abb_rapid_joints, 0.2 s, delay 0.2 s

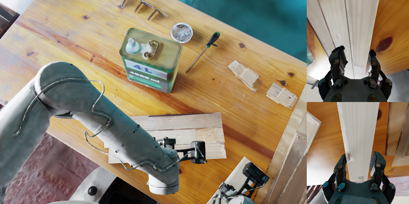R joints -85 -36 65 -126 -49 56 80, 297 -274 15, 24 -5 -97, -21 -98 0, 74. L joints 6 -83 21 -100 19 43 -67, 308 -19 21, 26 2 -96, -81 -53 -24, 65. Camera 242 2 878, 22 13 -97, 50 -86 0
T_ROB_R: MoveAbsJ [-85.2,-35.9,65.3,-126.1,-49.4,55.7,80.2], vmax, fine, tool0;
T_ROB_R: g_MoveTo 74.1;
T_ROB_L: MoveAbsJ [5.6,-83.3,21.2,-99.8,18.8,43.2,-67.3], vmax, fine, tool0;
T_ROB_L: g_MoveTo 65.0;

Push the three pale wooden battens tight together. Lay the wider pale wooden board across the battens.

T_ROB_R: MoveAbsJ [-78.5,-34.2,62.1,-130.1,-51.6,56.0,87.0], vmax, fine, tool0;
T_ROB_R: g_MoveTo 52.9;
T_ROB_L: MoveAbsJ [4.3,-82.9,20.4,-100.9,18.4,43.7,-68.3], vmax, fine, tool0;
T_ROB_L: g_MoveTo 65.6;
